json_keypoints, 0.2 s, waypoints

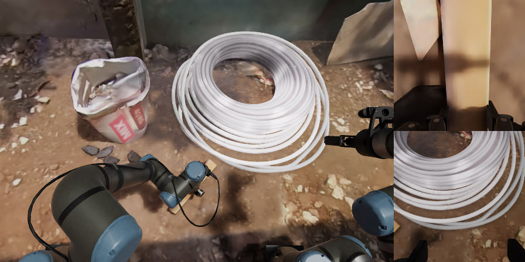R 376 -499 575, 46 -1 -89, -1 -100 1, 88. L 329 -46 69, 1 -1 -100, -62 -79 0, 42. Camera 56 8 1223, 46 -7 -89, 0 -100 7
{"right": {"points": [320.1, -497.2, 681.7, 376.4, -445.0, 574.9, 375.1, -552.6, 575.8]}, "left": {"points": [327.5, -44.8, 189.2, 309.8, -70.4, 69.2, 348.3, -21.5, 69.2]}}

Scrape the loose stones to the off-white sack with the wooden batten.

{"left": {"points": [338.2, -31.4, 191.2, 333.0, -41.2, 71.2, 346.7, -24.4, 71.2]}}
